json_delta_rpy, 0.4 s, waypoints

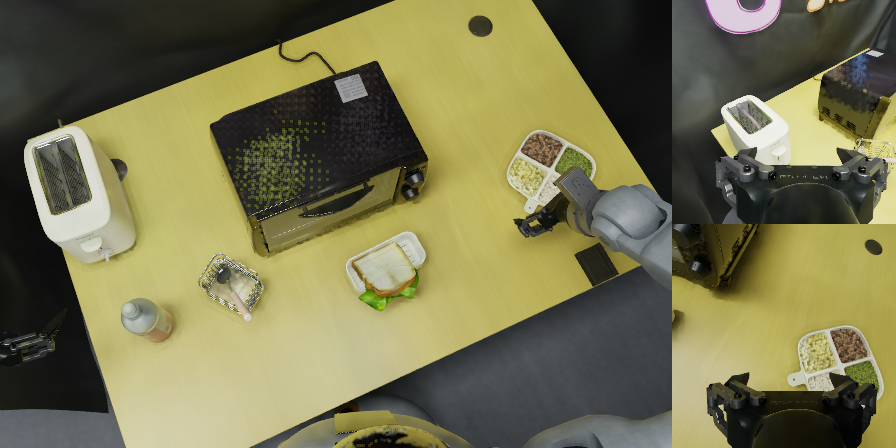R 474 -375 114, 44 13 -89, 60 -78 18, 102. L 305 476 317, 77 -28 -57, -36 -93 -3, 102. Camera 84 35 1249, 31 -2 -95, -7 -100 0

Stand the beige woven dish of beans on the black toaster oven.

{"right": {"position": {"x": 56.1, "y": -13.5, "z": -13.7}, "rotation": {"roll": -7.4, "pitch": 6.8, "yaw": 5.7}}}
